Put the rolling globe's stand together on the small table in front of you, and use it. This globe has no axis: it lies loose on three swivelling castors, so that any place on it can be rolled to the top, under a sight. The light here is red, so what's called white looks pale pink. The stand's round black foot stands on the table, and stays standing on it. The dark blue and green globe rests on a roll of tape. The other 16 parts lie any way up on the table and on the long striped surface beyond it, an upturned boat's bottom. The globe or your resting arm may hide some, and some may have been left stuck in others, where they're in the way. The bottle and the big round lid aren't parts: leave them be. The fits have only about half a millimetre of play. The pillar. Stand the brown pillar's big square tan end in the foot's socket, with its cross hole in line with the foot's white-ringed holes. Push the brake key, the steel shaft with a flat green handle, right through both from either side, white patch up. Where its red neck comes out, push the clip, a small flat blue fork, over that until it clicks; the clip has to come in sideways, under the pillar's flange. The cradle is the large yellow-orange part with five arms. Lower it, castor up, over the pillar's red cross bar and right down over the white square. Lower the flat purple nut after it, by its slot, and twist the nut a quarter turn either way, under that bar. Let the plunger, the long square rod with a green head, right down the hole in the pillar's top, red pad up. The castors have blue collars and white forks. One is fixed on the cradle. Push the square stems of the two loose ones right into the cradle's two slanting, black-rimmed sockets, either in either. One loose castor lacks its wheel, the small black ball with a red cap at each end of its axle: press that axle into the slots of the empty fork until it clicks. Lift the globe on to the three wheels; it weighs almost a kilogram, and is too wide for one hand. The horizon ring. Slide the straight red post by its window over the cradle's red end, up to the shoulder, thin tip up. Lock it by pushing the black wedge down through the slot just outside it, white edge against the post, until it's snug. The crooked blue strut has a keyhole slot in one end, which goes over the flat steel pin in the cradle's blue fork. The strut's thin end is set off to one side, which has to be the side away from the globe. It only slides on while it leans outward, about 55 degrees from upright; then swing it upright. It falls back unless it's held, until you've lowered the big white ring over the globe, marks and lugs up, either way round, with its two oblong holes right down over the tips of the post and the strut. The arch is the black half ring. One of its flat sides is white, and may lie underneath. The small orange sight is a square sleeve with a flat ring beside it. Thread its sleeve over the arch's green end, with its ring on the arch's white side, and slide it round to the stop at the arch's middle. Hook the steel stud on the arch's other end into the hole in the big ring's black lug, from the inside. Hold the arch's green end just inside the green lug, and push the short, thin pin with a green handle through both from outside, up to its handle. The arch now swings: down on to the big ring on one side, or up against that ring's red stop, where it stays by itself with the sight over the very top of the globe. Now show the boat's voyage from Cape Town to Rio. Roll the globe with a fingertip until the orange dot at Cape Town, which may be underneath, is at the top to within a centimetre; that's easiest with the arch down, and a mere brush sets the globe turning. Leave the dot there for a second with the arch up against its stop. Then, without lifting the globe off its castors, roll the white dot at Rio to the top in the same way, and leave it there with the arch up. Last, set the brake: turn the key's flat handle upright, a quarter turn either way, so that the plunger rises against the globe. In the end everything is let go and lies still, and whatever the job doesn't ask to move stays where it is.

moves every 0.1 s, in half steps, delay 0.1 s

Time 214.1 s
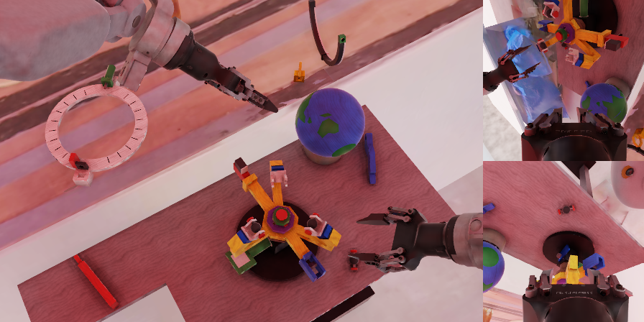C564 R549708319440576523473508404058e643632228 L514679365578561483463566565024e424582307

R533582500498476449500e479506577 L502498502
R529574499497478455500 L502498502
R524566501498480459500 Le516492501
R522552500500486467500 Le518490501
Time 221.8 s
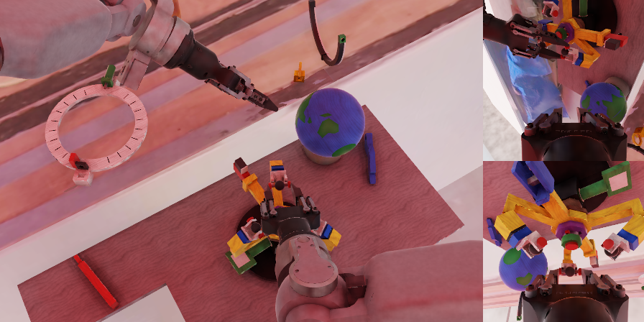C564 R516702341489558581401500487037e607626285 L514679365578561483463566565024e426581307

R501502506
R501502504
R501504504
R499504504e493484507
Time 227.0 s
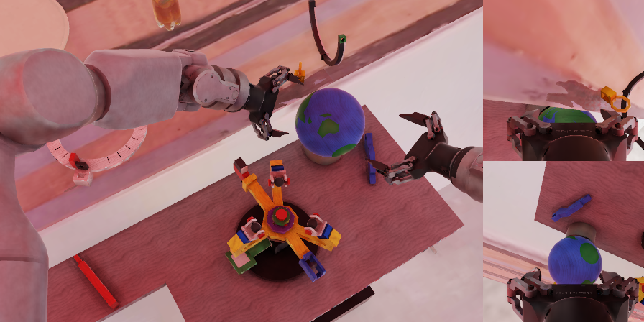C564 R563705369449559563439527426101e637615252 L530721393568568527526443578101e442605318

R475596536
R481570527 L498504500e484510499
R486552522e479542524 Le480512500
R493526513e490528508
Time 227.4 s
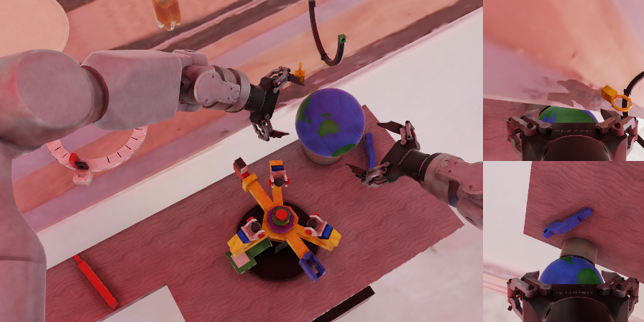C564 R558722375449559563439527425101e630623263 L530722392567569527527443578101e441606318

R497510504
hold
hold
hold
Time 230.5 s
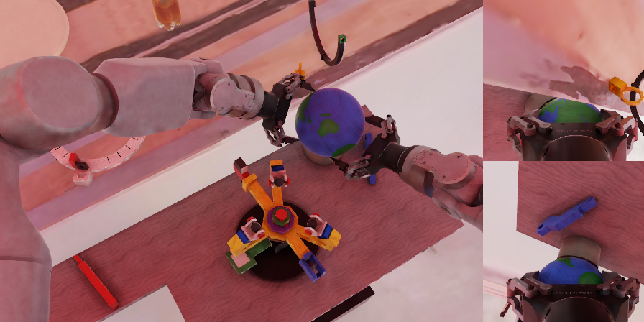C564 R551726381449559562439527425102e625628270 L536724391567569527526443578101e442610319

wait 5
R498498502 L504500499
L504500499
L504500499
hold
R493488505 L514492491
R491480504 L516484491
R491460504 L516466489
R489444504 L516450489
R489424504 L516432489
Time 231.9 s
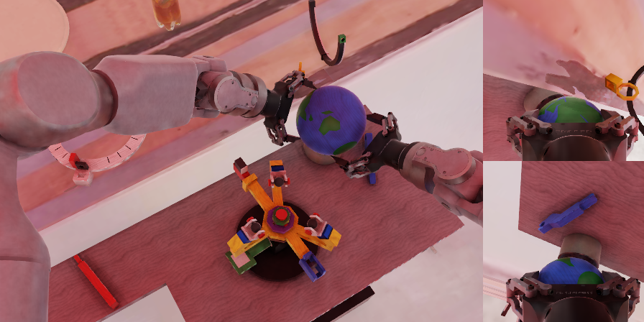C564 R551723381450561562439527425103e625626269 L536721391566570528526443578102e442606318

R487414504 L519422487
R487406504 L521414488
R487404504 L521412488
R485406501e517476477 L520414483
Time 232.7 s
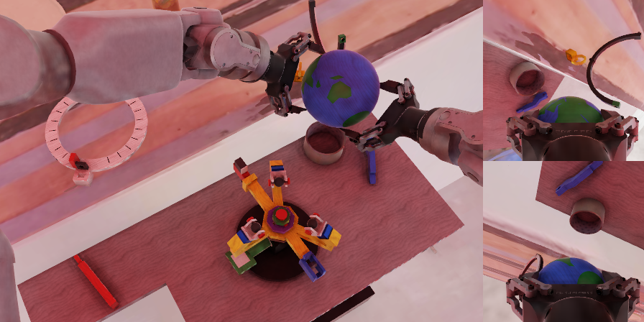C564 R551695379451561562439527426103e632615261 L535692389566570529526443578102e434587312

R457454439 L493462419499504496500
R464474454 L500482435498504498500
R462476454 L500484435498506498500
R458470443 L494480426499506496500
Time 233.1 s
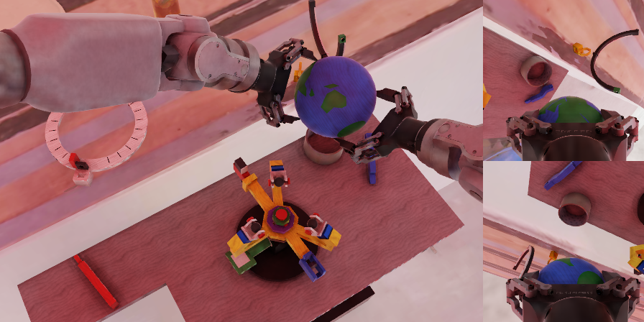C564 R547689370451561562439527426103e635612256 L532686380565570530525443578102e427580307

R462474454e513508476 L500484435497506495500
R462476452e513512476 L498488435497504495500
R459474441 L492484425
R463480450 L497490434496506497500
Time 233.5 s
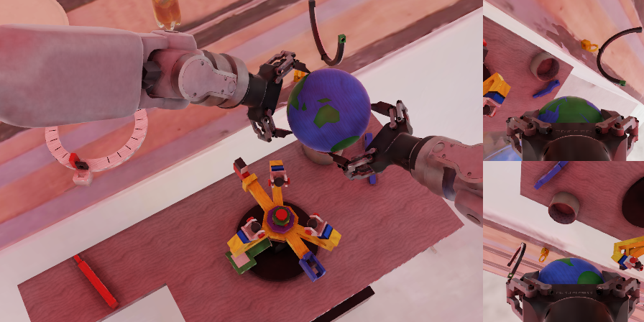C564 R542687360451561563438527426103e637613251 L527684370566569530525442578102e420576303

R463482450 L497492434498506498500
R459480441 L488488426
R463484450 L495492434496506497500
R463484450 L497494434496506497500
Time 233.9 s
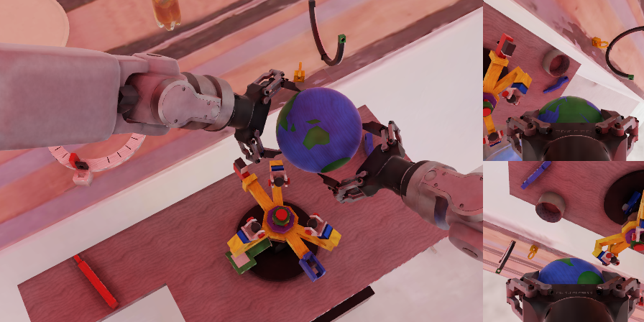C564 R538686351451561563438527426103e639614246 L523682360566569530525442578102e413573297

R459486439 L488494424
R463488448e507514485 L495498434
R464492446e507518485 L493500433e480488478
R461488439 L488496426
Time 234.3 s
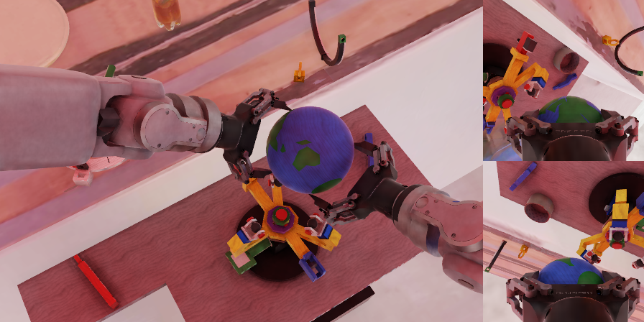C564 R534685341451561563439527426103e640615243 L519682351566569529525443578102e408572293

R465490448 L492498435
R467494451 L494502438
R464496444 L491502433
R468516447 L492524435
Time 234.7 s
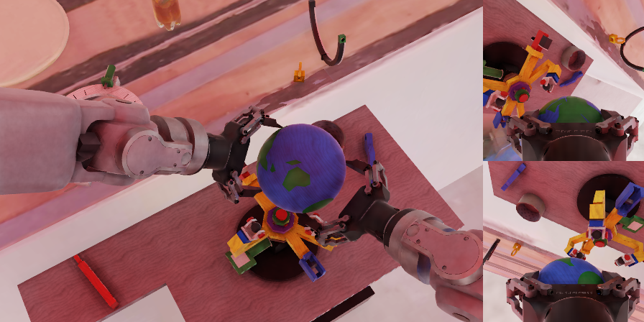C564 R530685332451560563439527426103e641617241 L514682342566569529525442578102e403570288

R475528462 L499536451
R480520478 L505526466
R482516486 L507522475
R487514495 L510522482
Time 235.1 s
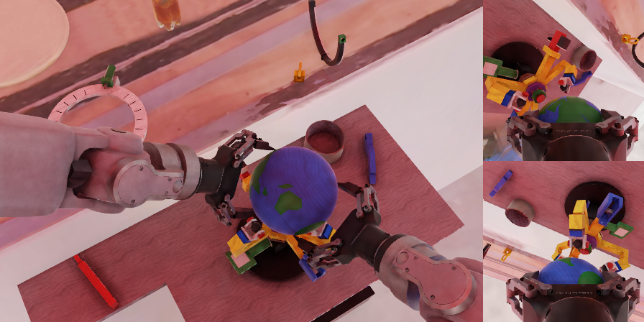C564 R528691327451561563439527426103e641619241 L512688337566569529526443578102e401572289

R487518495 L509524483
R488510498 L511516486
R488506498 L511512486
R488498498 L513504486
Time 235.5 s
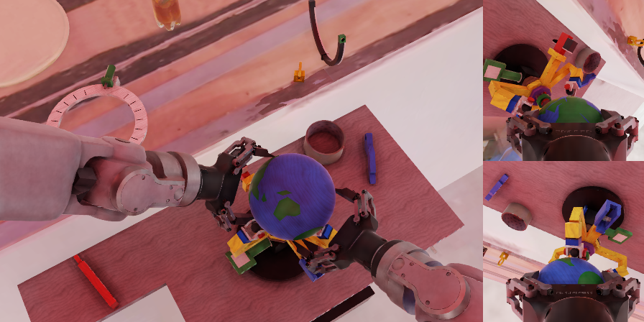C564 R528695326451561562439527425103e641621242 L512693336566569529525443578102e402574291

R488500498 L513504486
R488502498 L513506484
R491506496 L511508484
R491510496e500516502 L512508482
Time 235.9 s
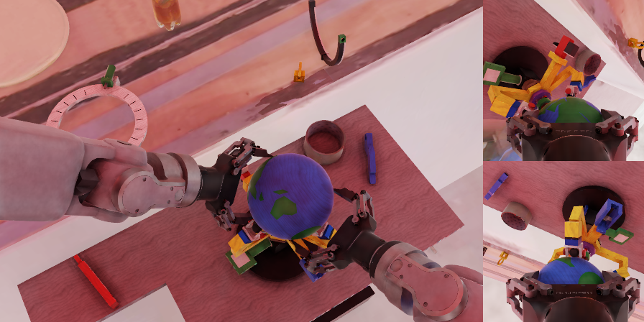C564 R527696327450560563439527426103e641622242 L512694337566569530525443578102e403575292

R493510495e498516502 L512508480
R493510493 L512504478
R497506493 L510500480
R497506495 L508498481
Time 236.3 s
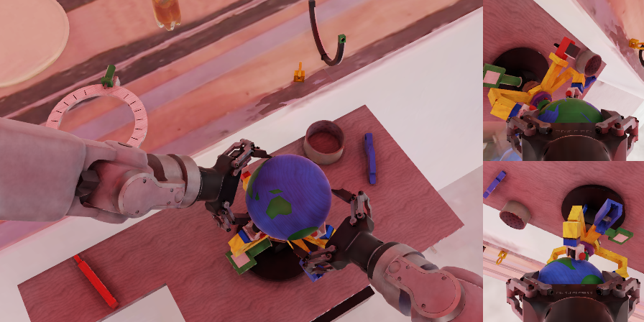C564 R526697327449559563439527426103e641623242 L512696337566569530525442578102e403576293

R497504495 L508498481
R497504495 L509498483
R499504496 L509498483
R499504496 L509498483
R499504496 L509498483
R499504496 L509498483
R499504496 L509498483
R498504498 L509498483
R498504498 L509498483
R495504495 L506498481
R489504494 L500498480
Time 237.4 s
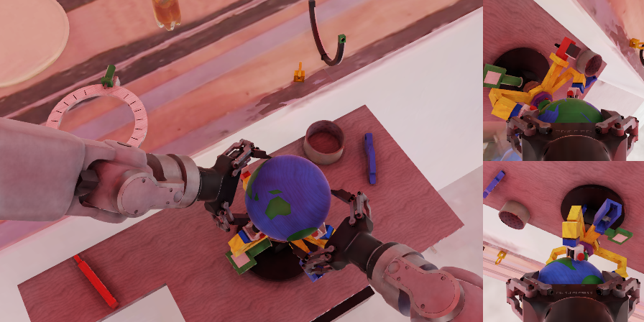C564 R526697327449559563439527425103e641623243 L512696337566569529526442578102e403576293

R500500488 L491494484
R513496484 L486488487
R526494483 L478488496
R528498481 L473490501
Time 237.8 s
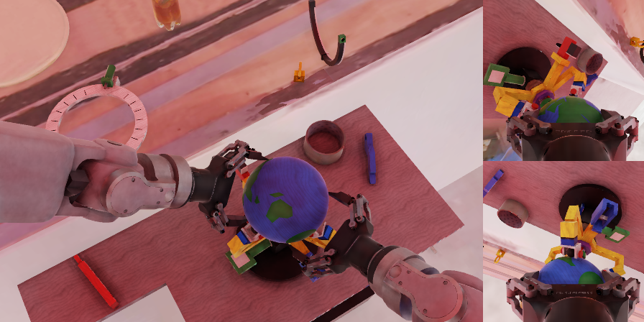C564 R526696325448558562440527425103e641623241 L509694336568568528526443578102e400576290

R527500485496502497500 L473496503
R518502489 L483498503498500500500
R518504491 L485500503
R518504491 L482498507
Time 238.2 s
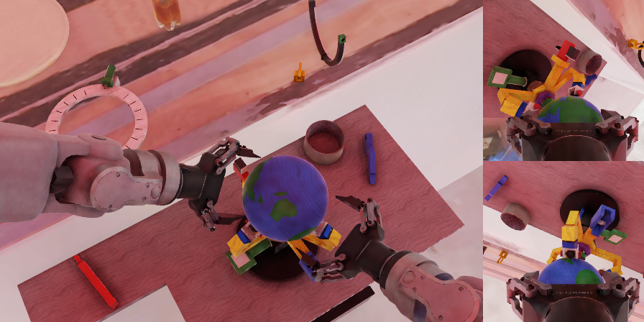C564 R529695322449559562440527425103e643622235 L506692336568568527526443578102e397575287

R518504491 L482498507
R516504491 L484500507500502500500
R516504491 L485500505
R516504491 L482500507
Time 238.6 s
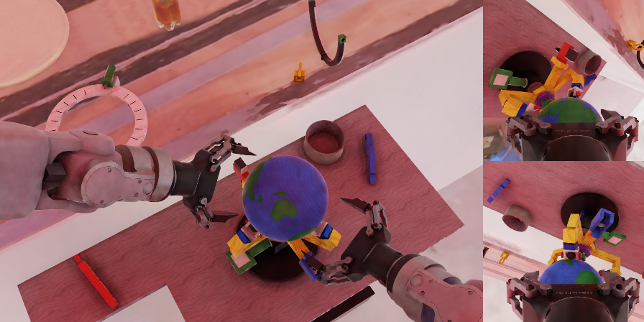C564 R531694321449559562440527425103e644621232 L504691336569568526527443578102e396575285

R514504492 L487500506
R509506496 L489502504
R507506497 L493504503
R507508497 L494504501
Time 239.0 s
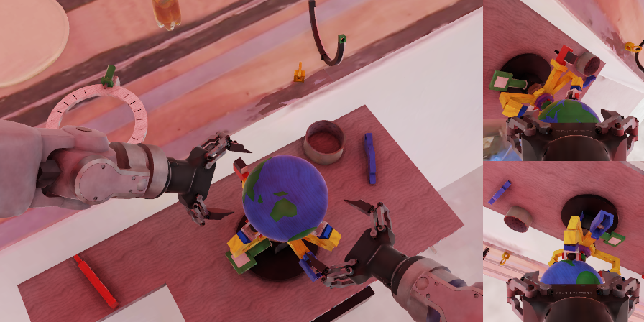C564 R533694321449559562440527425103e644621230 L503691337569568526527443578102e395575284

R507508497 L496504501
R507508497 L496504501
R507508497 L496504501
R507508497 L496504501
R504506499 L496504501
R504504499 L496504501
R502504498 L496502501
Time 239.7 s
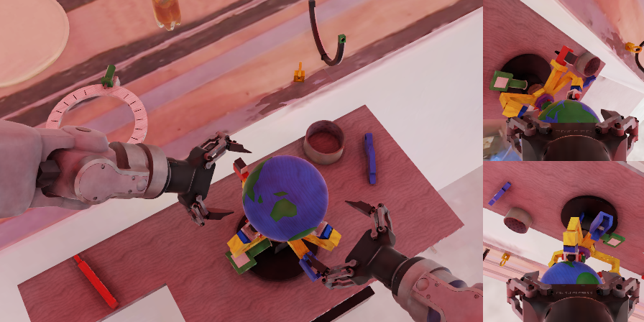C564 R533694320449560562440527425103e644621230 L503691337569568526527443578102e395575284

R502502498
hold
hold
hold
R500474502 L497508516493510507460
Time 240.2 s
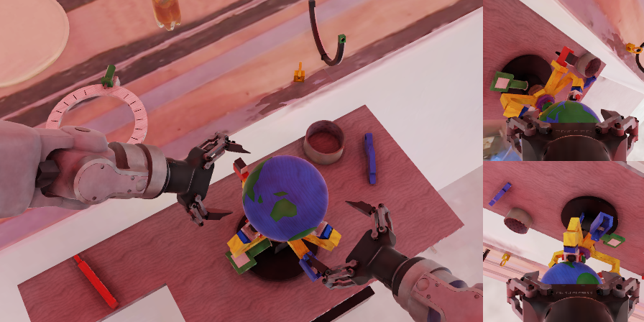C564 R533694320449560562440527425103e644620230 L502691337569568526527443578102e396575285

R499444506 L494516529483520515460
R495404513500498502500 L490520559479530522460
R493386513 L488524571476538528460
R494370519502498502500 L485528587474540530472
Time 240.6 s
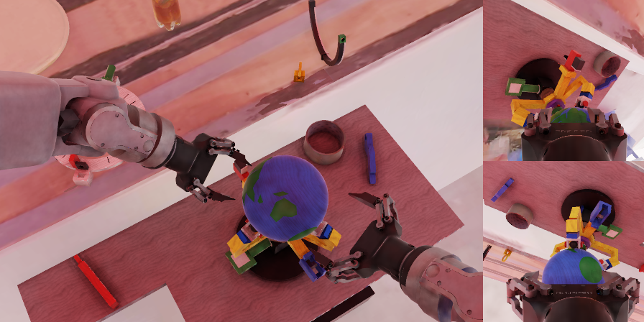C564 R533683320449562560440524424103e645617228 L501696340562578502548460578055e407574293

R493366517 L486526591473540532484
R495366526502498502500e497476507 L487526587476536528500e600596585
R492368531499496504500e494472521 L493520580481532523500e586616572
R483382548493494507500 L496516564485522515500
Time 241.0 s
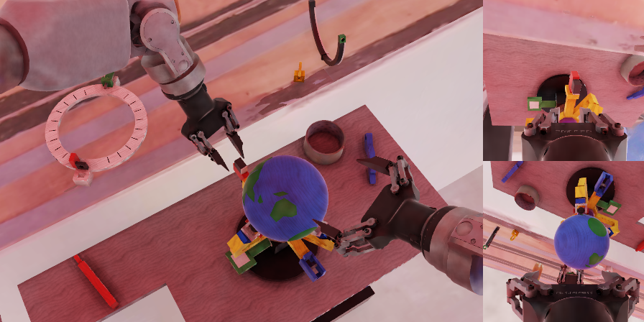C564 R531659323446562557441520422103e644611228 L497702352539586468575490565034e429586310

R478396563488492510500 L502510551489516512500
R469424586481490513500 L501504535497508506500
R466444599477488516500 L504500519e499526506
R459470614470486519500e441450615 L503498505e482514500
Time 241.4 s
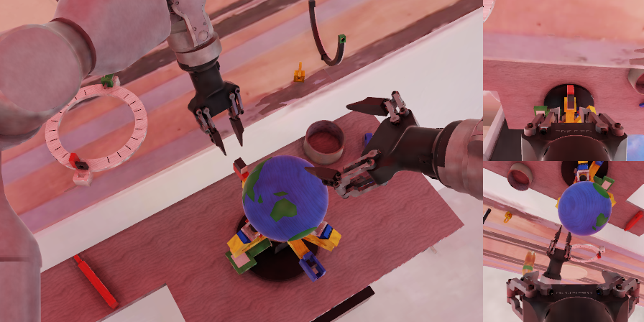C564 R525642334437564544447506416103e639604242 L496704360529587459582500557034e441600317

R457488624468486520500e425454622 L507500497
R464518621468486518500 L505500497
R467536616470488517500
R475570597475492513500
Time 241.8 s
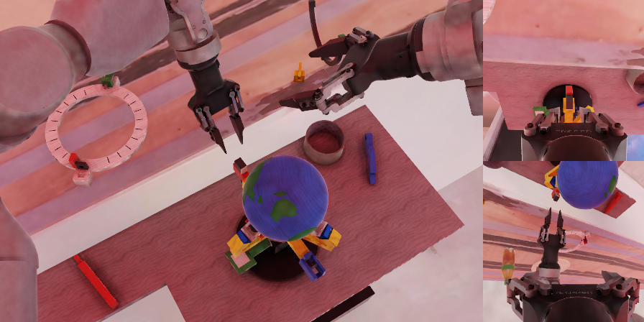C564 R515640354424562520460480411103e626598265 L497704360529587459582499557034e439602317

R476584581482494511500e423520583
R485608554486496508500e441530560 Le488512500
R492620539489496504500 Le486514499
R497618524491498502500 L504500499
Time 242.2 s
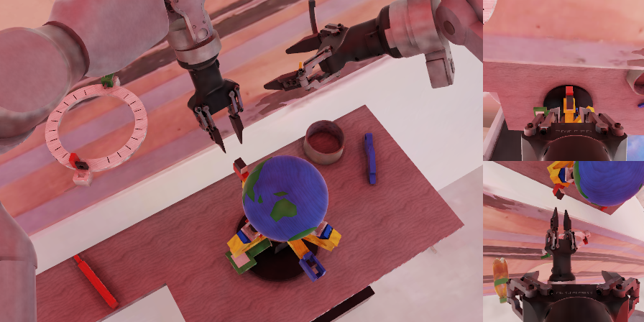C564 R510657368419557509467466412103e612603280 L496704360529587459582500557034e438602317

R496606520494500501500 L504500499
R496578511
R497562507498498502500
R499530506
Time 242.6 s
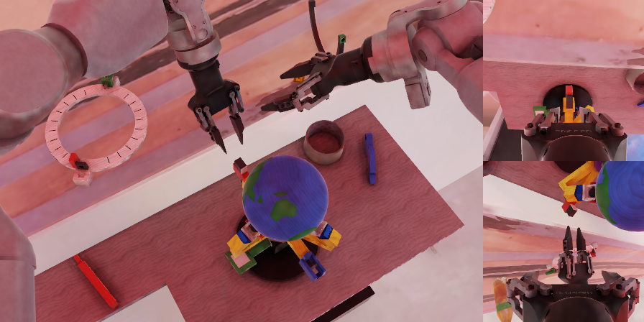C564 R510675370418557506468463413103e608611285 L497704360529586459582499557034e437603317

R499514504
hold
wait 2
L505518493
L511532486
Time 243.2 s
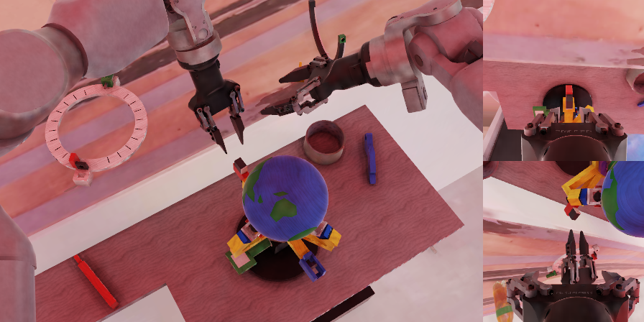C564 R510678371418557505469462413103e606614286 L497704360529586459582499557034e437603317

L508530481
L505524483500500500500
L504522489
L503520486
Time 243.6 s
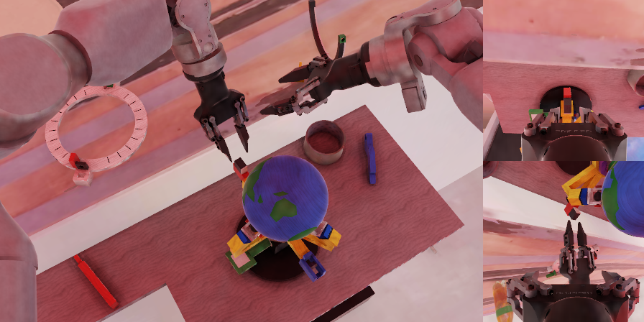C564 R509679371418556505469462413103e606614286 L499709358530587460581498558034e437605317

L502518488
L502514490e490514500
L502514490e490514500
L504512491
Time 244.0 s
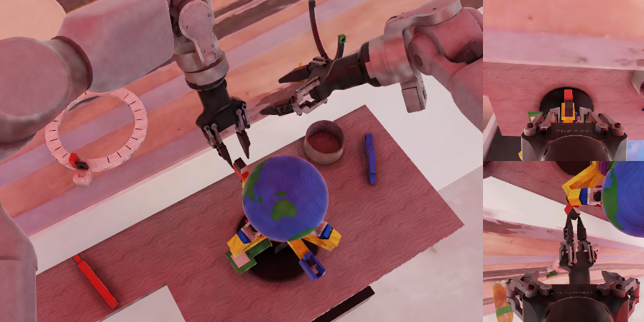C564 R509679371418557505469462413103e606614286 L500712357529587460582499558034e437606317

L504512491
L504512491
L501508494500500502466
L499504496500500502466
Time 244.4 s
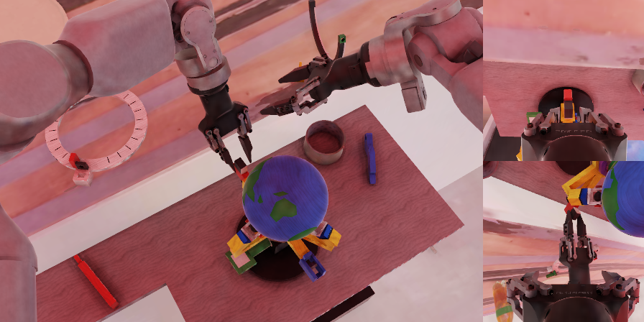C564 R509679371418557505469462413103e606614286 L501714356530587460581498558034e436607318

L499500496500500500477
L499500496500500500487
L499500496498500500487
L498500498498500500487
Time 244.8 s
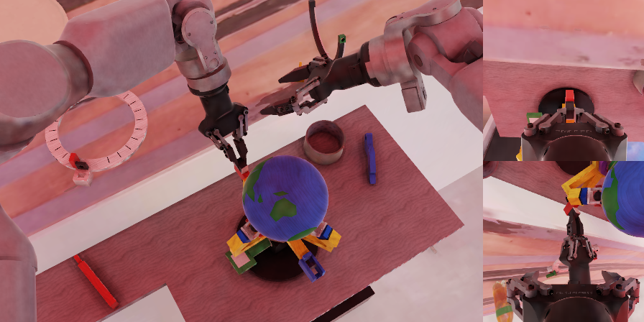C564 R509679371418556505469462413103e606614286 L501715355530587460581499558013e436607318

hold
hold
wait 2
L500488498
L500474498
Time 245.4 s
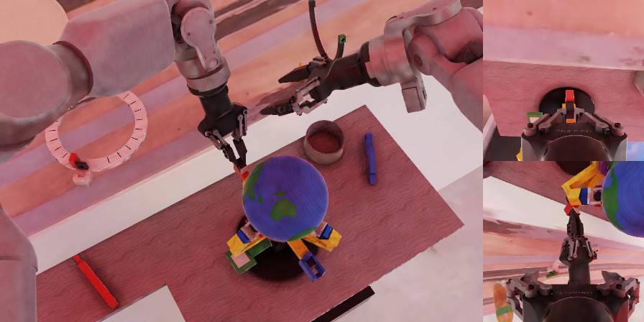C564 R509679371418556505469462413103e606614286 L500715355530587460581499559013e436607318

L502462498
L502462498
L500462498
L500462498
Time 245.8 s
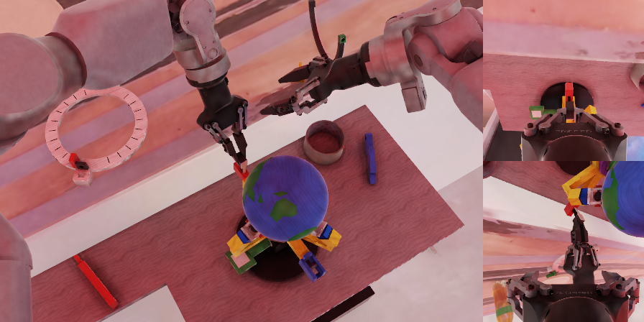C564 R509679371418556505469462413103e606614286 L500708355530587460581499558013e435603317

L500462498
L500464498
L500478498
L500492500
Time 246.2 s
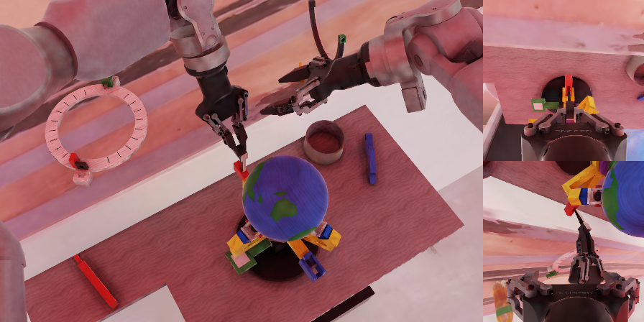C564 R509679371418556505469462413103e606614286 L500701355530587460581499558013e433600316

hold
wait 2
L486486497493486495490
L472470499488472489490
L451454501482458486490
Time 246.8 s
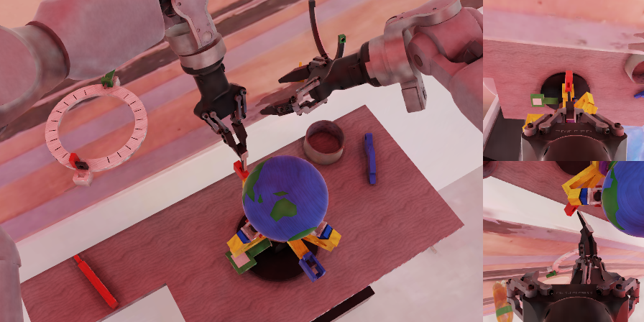C564 R509679371418556505469462413103e606614286 L501700355533585459579499561013e432600315

L450444496477450481490
L442440497474446479490
L440438496474444479490
L442440497472444476490
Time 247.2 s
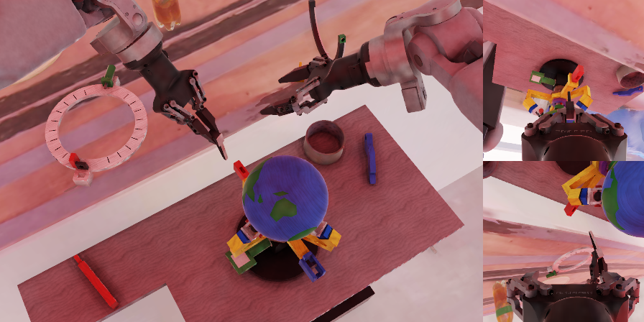C564 R509679371418556505469462413103e606614286 L490689355557573462553502585013e412599308

L442444497472444476490e404498428
L441454499470446474490e413504426
L443454499471448472490
L440464503469448472490
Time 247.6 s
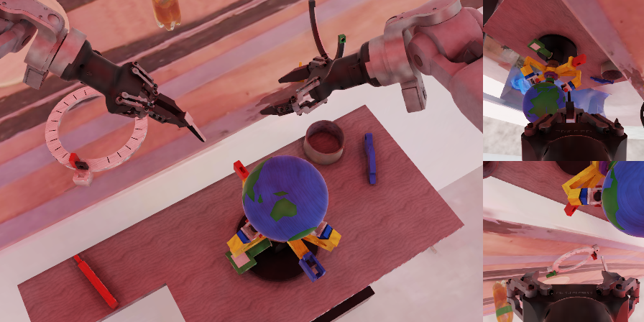C564 R509679371418556505469462413103e606614286 L478676357581554478516514598013e391599293

L442462505469450470490
L444468507470452468490
L443472509470452466490
L444476507468452463490
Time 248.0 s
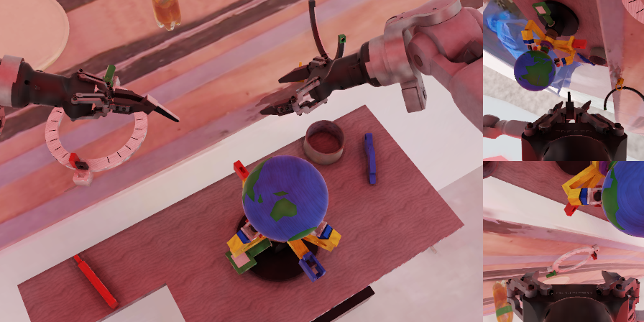C564 R509679371418556505469462413103e606614286 L463667360596529506483539590013e374607274

L446478508468452463490
L448486504468456463490
L453490501469458461490
L456506497465458461490
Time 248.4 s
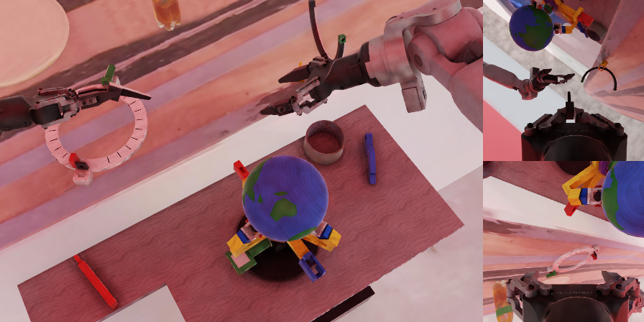C564 R509679371418556505469462413103e606614286 L451663363593507536468564570013e366617255

L459516492463460458490
L466526487463464458490
L468534486466466457490
L471544482464468454490
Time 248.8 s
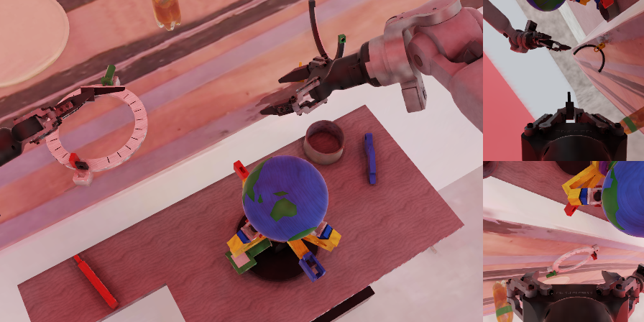C564 R509679371418556505469462413103e606614286 L441666363578493562475588541013e363624240

L471554480462468454490
L474560479462468454490
L476560477464470454490
L485562473462472454490
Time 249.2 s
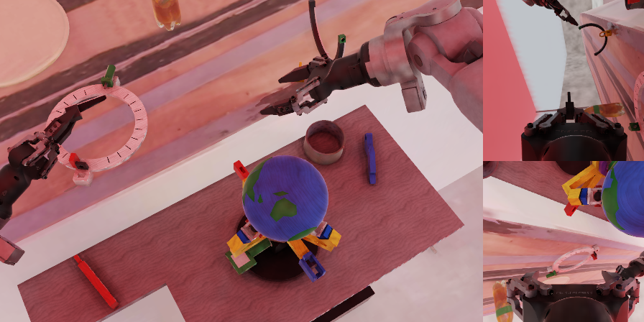C564 R509679371418556505469462413103e606614286 L433676360557489581501599513013e363626232

L491560472462472454490e503526462
L509562463460474454490e506532458
L518562459461474452490
L543562447459478451490
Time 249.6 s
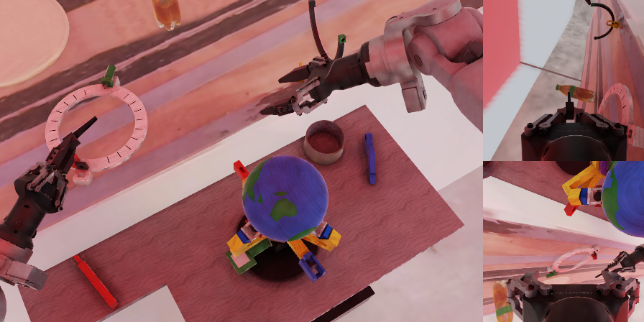C564 R509679371418556505469462413103e606614286 L429689355535498594534594489013e364631226

L557566440459480451490
L576564433459484451490
L587564429460488454490
L593560429460490454490
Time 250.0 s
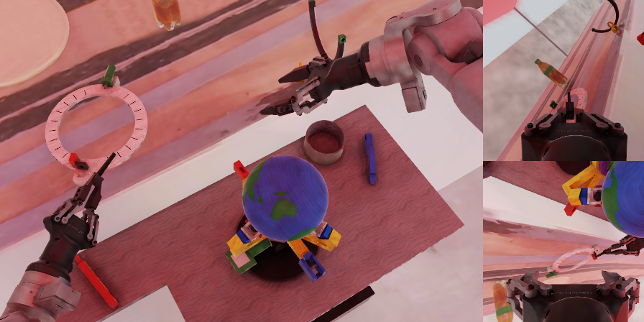C564 R509679371418556505469462413103e606614286 L439704343523517596565570472013e366639219

L591562428460490455490
L591558430462488456490e537568444
L589560428462488456490e544570441
L587558431462488456490
